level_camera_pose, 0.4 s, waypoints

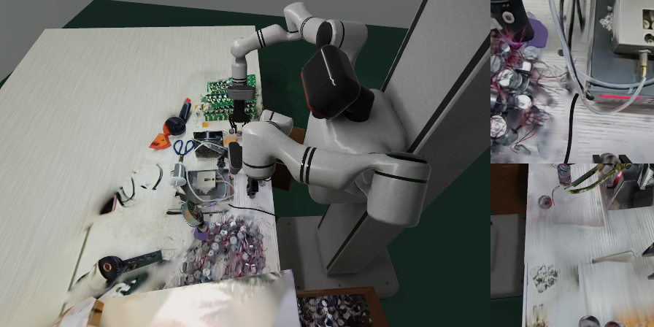R -23 861 832, -1 94 -34, -100 0 2, 23. L 17 862 545, -17 98 -2, -11 0 99, 23. Camera 924, 0 79 61, 100 0 0
R494715458499594466400500502023 L504715386483598498489500599023

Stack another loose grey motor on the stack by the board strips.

R498715459499594466400500503000 L506716388482598500497500600000
